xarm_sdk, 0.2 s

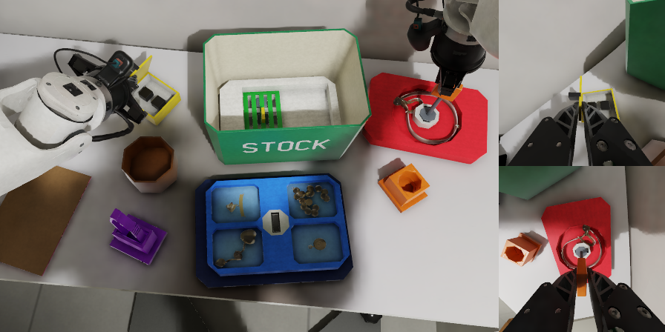R 555 -297 117, -5 -15 -99, 96 -30 0, 13. L 536 275 103, 72 -11 -68, -48 -79 -38, 4. Camera 88 12 787, 39 4 -92, 9 -100 0
right.set_servo_cartesian([555.4, -296.5, 117.3, 180.0, 9.3, 72.8])
right.set_gripper_position(133)
left.set_servo_cartesian([536.4, 274.8, 102.7, -150.5, -38.6, -50.7])
left.set_gripper_position(39)

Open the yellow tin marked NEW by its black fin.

right.set_servo_cartesian([555.3, -296.5, 117.3, 180.0, 9.3, 72.9])
right.set_gripper_position(0)
left.set_servo_cartesian([546.1, 292.5, 106.4, -167.0, -41.2, -40.1])
left.set_gripper_position(0)
